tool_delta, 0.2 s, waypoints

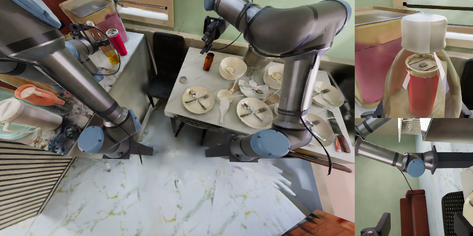R 140 374 598, -63 18 -75, 12 98 14, 79. L -507 409 735, 1 34 94, 100 -2 0, 76. Camera 648, -1 92 38, 100 1 0

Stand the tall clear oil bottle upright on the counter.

R500500500500500500501 L490486507501501501489
